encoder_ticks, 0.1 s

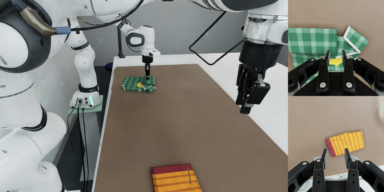R joints -25 6 25 -85 -3 90 16, 583 -418 340, 0 0 -100, -26 -96 0, 40. L joints -3 -18 -3 -150 -1 133 2, 411 392 73, 0 1 -100, -7 -100 -1, 32. Camera 297 -800 595, 7 87 -49, 100 -8 0
1760,2112,2327,1080,2017,3071,2225,40,2015,1843,2009,340,2037,3565,2074,32

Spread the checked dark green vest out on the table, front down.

1759,2105,2327,1072,2016,3074,2226,40,2016,1867,2007,332,2038,3595,2073,32
